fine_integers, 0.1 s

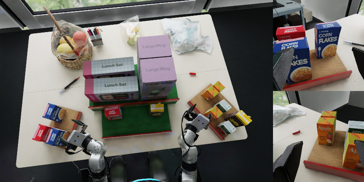R 312 -304 138, 74 -64 -20, -66 -75 -4, 72. L 276 310 164, 56 81 -15, 82 -57 0, 81. Camera 177 5 926, 31 -1 -95, -9 -100 -1
31166,-30406,13834,20003,-7921,16576,7206,27557,31028,16444,-17749,-9357,-15339,8132

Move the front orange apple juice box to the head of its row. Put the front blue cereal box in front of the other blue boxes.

30522,-33875,13438,18900,-8433,16121,7122,26580,34148,16269,-16793,-10158,-14475,8154
